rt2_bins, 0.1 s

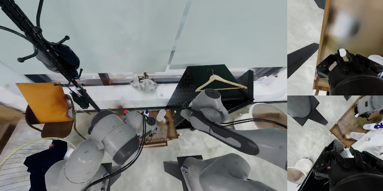R 338 -319 985, 0 1 -100, 69 72 0, 56. L 311 -51 681, 0 0 -100, 96 29 0, 30. Camera 98 48 1737, 51 -7 -86, -7 -100 4

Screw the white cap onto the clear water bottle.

0 129 135 129 132 131 127 92 129 127 136 127 128 128 255
